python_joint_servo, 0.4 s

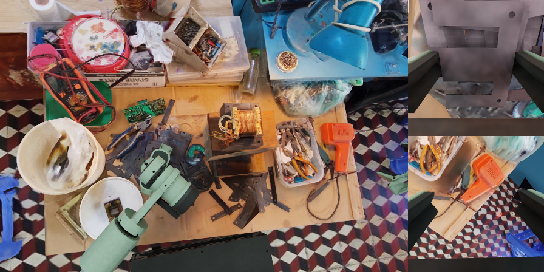R joints 127 -60 -73 -119 45 138 -15, 417 -442 267, 30 2 -95, 63 -76 19, 75. L joints 43 108 -64 -61 -14 98 -107, 490 126 31, 5 -3 -100, 85 -52 6, 69. Camera 440 129 907, 15 -17 -97, -15 -98 15
right.servo_j([2.208, -1.048, -1.277, -2.070, 0.786, 2.416, -0.256])
right.gripper.move(0.075)
left.servo_j([0.749, 1.881, -1.125, -1.062, -0.247, 1.716, -1.872])
left.gripper.move(0.069)

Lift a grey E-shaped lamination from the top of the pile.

right.servo_j([2.189, -1.049, -1.235, -2.074, 0.835, 2.402, -0.262])
left.servo_j([0.747, 1.879, -1.119, -1.068, -0.254, 1.720, -1.876])
left.gripper.move(0.066)
